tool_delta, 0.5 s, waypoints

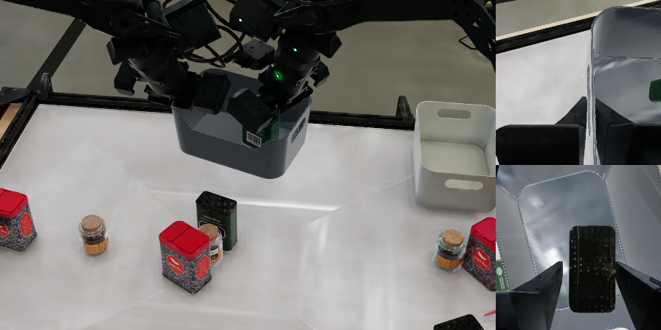R 27 677 925, -28 92 26, 64 -2 77, 47. L -98 681 967, 26 86 44, 90 -6 -42, 2. Camera 817, 0 64 77, 100 0 0

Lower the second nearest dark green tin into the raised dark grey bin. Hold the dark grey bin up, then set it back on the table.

R502501477500499499501 L501500499499500499498
